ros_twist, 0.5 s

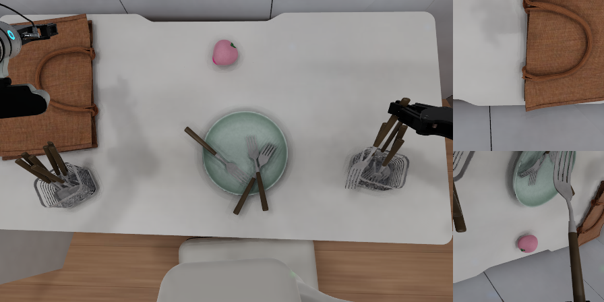R 327 -249 331, 51 67 -54, -36 74 58, 12. L 506 389 303, 58 20 -79, -11 98 17, 61. Camera 158 -9 889, 18 6 -98, -1 -100 -6

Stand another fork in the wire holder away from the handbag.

right_twist: {linear: {x: -0.052, y: -0.105, z: 0.078}, angular: {x: -0.17, y: -0.53, z: 0.10}}
right_gripper: {position: 0.009}
left_twist: {linear: {x: 0.000, y: 0.000, z: 0.000}, angular: {x: 0.00, y: 0.00, z: 0.00}}
left_gripper: {position: 0.062}
